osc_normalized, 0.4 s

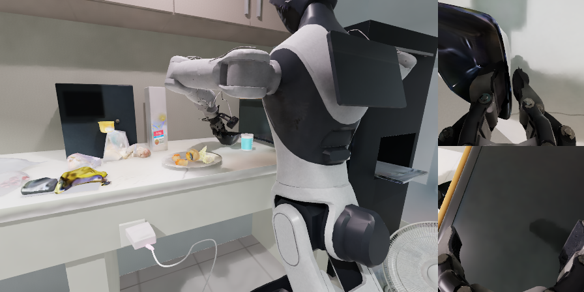R 459 -348 407, 79 20 -58, 25 -97 0, 120. L 537 49 58, 14 -49 -86, -44 75 -50, 6. Camera -527 583 279, 88 -42 -22, -43 -90 0

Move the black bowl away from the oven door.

[0.000, 0.000, 0.000, 0.000, 0.000, 0.000, -1.00, 0.000, 0.040, 0.110, 0.000, -0.001, -0.001, 1.00]
